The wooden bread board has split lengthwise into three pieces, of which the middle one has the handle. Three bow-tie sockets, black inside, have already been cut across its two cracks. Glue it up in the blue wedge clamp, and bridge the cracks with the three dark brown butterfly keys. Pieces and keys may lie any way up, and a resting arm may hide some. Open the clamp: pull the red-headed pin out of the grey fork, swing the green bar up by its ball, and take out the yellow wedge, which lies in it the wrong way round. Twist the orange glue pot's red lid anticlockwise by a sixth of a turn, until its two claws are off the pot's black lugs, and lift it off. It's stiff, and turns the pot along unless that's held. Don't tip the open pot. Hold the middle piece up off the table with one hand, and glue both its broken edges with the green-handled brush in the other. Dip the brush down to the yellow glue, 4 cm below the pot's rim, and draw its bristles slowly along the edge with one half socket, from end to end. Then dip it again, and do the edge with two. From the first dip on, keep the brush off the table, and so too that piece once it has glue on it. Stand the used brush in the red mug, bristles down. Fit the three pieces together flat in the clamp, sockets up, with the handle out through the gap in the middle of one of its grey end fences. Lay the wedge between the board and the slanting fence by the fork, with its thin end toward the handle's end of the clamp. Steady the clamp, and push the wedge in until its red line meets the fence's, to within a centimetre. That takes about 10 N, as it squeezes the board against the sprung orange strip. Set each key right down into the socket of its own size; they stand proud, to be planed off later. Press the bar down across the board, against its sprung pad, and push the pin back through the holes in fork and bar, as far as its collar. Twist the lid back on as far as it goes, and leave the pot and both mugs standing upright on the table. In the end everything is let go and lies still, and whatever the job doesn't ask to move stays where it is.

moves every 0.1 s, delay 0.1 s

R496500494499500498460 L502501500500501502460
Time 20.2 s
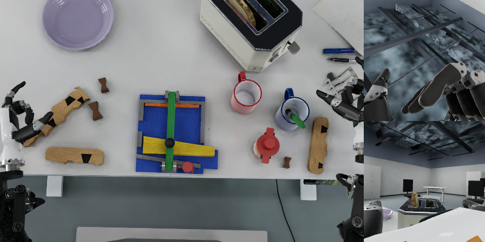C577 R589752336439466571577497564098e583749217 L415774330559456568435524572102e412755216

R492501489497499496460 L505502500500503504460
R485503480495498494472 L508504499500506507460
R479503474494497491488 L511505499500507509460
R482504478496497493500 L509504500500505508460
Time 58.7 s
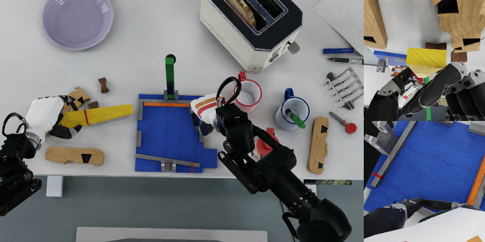C577 R510801318459587473464511593000e569736254 L433796323576563515476507597038e383716250

L473499511501495499490
L464499513501494500490
L481498509501497500490
L480499509501496500490
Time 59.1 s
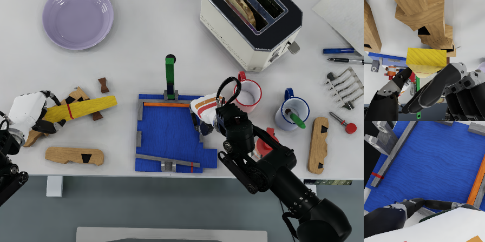C577 R510801318459587473464511593000e569736254 L422797327576562519470507595038e382716248

L473500511501495499490
L465501513501494500490
L480500508501496500490
L481500508501497500490
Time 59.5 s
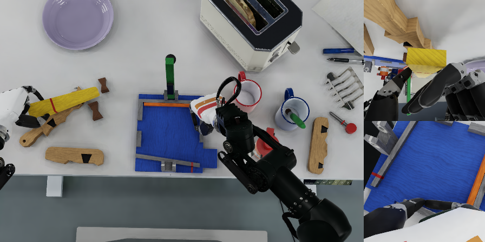C577 R510801318459587473464511593000e569736254 L412797331574562525463507593038e382716247

L474502511500496500490
L468503512500495501490
L482502508
L486502507500498501490
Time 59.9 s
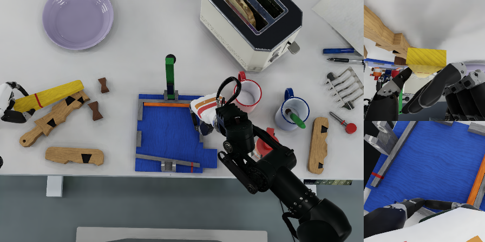C577 R510801318459587473464511593000e569736254 L401799334573563528459507591038e383718248

L485503507500498501490
L485501508500498501490
L489500507
L492499507501499501490
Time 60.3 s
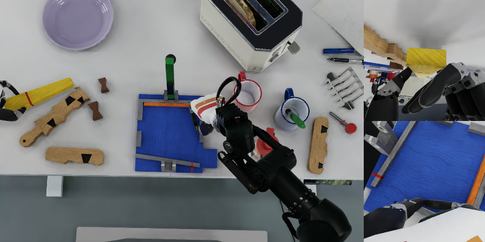C577 R510801318459587473464511593000e569736254 L395801336571564529456508589038e384720249

L494499506
L496499505
L496499505501499500490
L495499505
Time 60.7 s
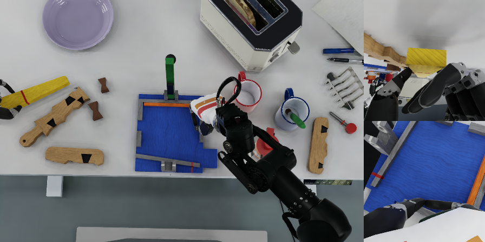C577 R510801318459587473464511593000e569736254 L392802337570565530455508589038e386721250

L495499505500499501490
L496499504
L499498504
L501498502
